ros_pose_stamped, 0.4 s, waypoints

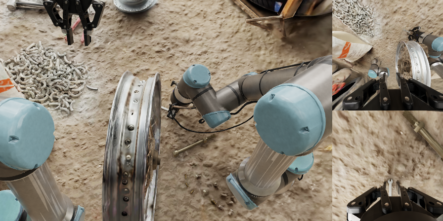R 308 -115 12, 15 21 -97, -80 59 0, 36. L 311 122 481, -54 14 -83, -26 -97 1, 36. Camera -197 7 1051, 44 -9 -90, -19 -98 0
right_pose: {position: {x: 0.3076, y: -0.1154, z: 0.0118}, orientation: {x: -0.446, y: 0.885, z: 0.061, w: 0.116}}
right_gripper: {position: 0.0356}
left_pose: {position: {x: 0.3109, y: 0.1222, z: 0.4811}, orientation: {x: -0.949, y: 0.125, z: 0.288, w: 0.034}}
left_gripper: {position: 0.0365}

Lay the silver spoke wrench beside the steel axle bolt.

right_pose: {position: {x: 0.3075, y: -0.1154, z: 0.0113}, orientation: {x: -0.447, y: 0.885, z: 0.061, w: 0.116}}
right_gripper: {position: 0.0000}
left_pose: {position: {x: 0.3109, y: 0.1224, z: 0.4810}, orientation: {x: -0.949, y: 0.125, z: 0.288, w: 0.035}}
left_gripper: {position: 0.0361}
